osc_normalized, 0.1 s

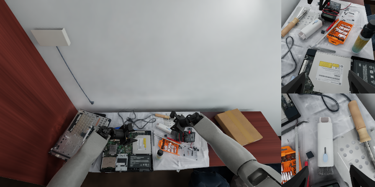R 603 -174 108, 27 47 -84, 86 -50 -1, 60. L 501 96 170, 16 -81 -56, -98 -20 0, 63. Base. Camera 159 60 1010, 63 0 -78, 0 -100 0

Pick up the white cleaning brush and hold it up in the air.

[0.000, 0.000, 0.000, 0.000, 0.000, 0.000, -0.31, 0.008, -0.010, -0.008, -0.003, 0.003, -0.006, -0.42, 0.000, 0.000, 0.000]
